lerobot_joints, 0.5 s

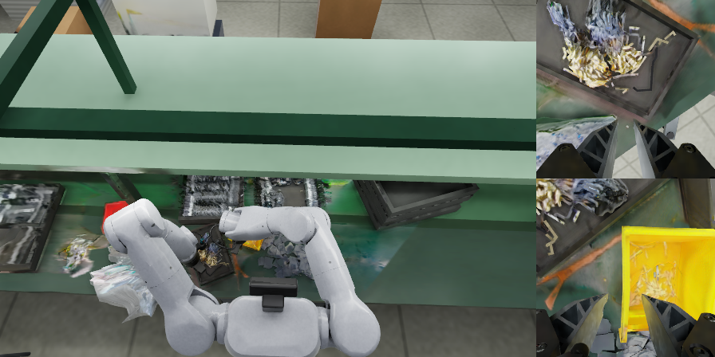R joints 9 -109 -46 -71 118 49 -5, 365 140 85, 12 -2 -99, 96 -24 12, 32. L joints 136 61 -77 -123 -109 11 -1, 247 317 104, 0 1 -100, -63 -78 0, 15. Camera -103 -2 1382, 52 3 -86, 4 -100 -1
{"right_j1.pos": 9.0, "right_j2.pos": -109.4, "right_j3.pos": -45.9, "right_j4.pos": -70.5, "right_j5.pos": 118.5, "right_j6.pos": 48.9, "right_j7.pos": -4.7, "right_grip.pos": 39, "left_j1.pos": 135.9, "left_j2.pos": 60.6, "left_j3.pos": -77.0, "left_j4.pos": -122.9, "left_j5.pos": -109.4, "left_j6.pos": 11.2, "left_j7.pos": -1.4, "left_grip.pos": 19}

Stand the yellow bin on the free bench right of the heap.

{"right_j1.pos": 4.1, "right_j2.pos": -110.9, "right_j3.pos": -48.6, "right_j4.pos": -66.1, "right_j5.pos": 116.0, "right_j6.pos": 47.7, "right_j7.pos": -3.2, "right_grip.pos": 34, "left_j1.pos": 135.9, "left_j2.pos": 60.6, "left_j3.pos": -77.0, "left_j4.pos": -122.9, "left_j5.pos": -109.4, "left_j6.pos": 11.2, "left_j7.pos": -1.4, "left_grip.pos": 20}
